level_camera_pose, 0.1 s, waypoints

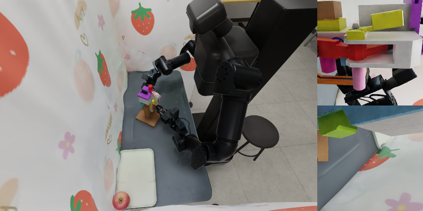R -113 848 616, -39 49 -78, -89 2 46, 0. L -8 824 545, -67 2 74, 74 1 67, 0. Camera 956, 0 83 56, 100 0 0
R472712404461549422411502546000 L498706386433502574574501567000

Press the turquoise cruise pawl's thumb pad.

R471713404461549422411502546000 L497705386432502574574500568000
